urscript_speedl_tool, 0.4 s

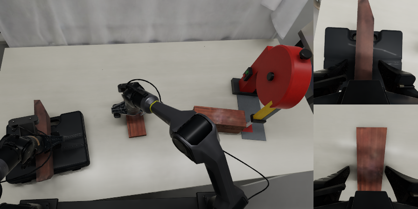R -15 846 383, -3 99 16, 98 -1 20, 99. L -315 779 222, -11 94 34, 96 1 27, 84. Camera 869, 9 89 44, 99 -10 0

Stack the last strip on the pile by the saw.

speedl(in_tool([0.001, -0.001, -0.001, 0.00, 0.00, 0.00]), a=5) # right
rq_move(1) # right
speedl(in_tool([-0.001, 0.000, -0.002, 0.00, 0.00, 0.00]), a=5) # left
rq_move(37) # left
